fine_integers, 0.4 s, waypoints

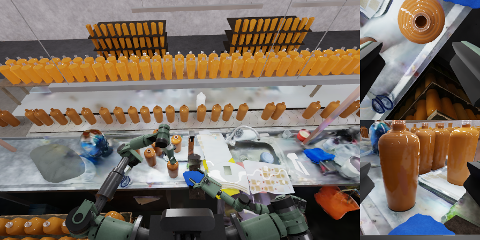R 347 -60 144, 64 77 -4, 77 -64 0, 75. L 404 97 267, 0 0 -100, -83 -56 0, 60. Camera -86 8 1276, 62 1 -78, -1 -100 -2
34704,-6043,14415,-17353,-8123,-16703,7540,40397,9724,26689,-27710,14706,-16,5956

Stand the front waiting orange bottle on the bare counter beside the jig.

34707,-6048,14425,-17475,-8110,-16632,7487,39949,13411,29276,-27685,14752,40,6012
